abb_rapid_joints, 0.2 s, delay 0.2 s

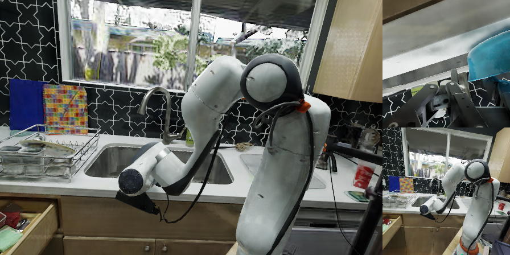R joints 8 -5 5 -151 -94 128 158, 505 -48 39, 56 -68 -48, 83 49 27, 37. Camera -100 486 513, 58 -76 -28, -77 -63 11
MoveAbsJ [8.2,-5.3,4.7,-150.8,-94.3,127.6,158.2], vmax, fine, tool0;
g_MoveTo 37.4;

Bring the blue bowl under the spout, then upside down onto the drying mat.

MoveAbsJ [8.2,-5.4,3.8,-150.7,-94.8,129.3,158.2], vmax, fine, tool0;
g_MoveTo 37.8;
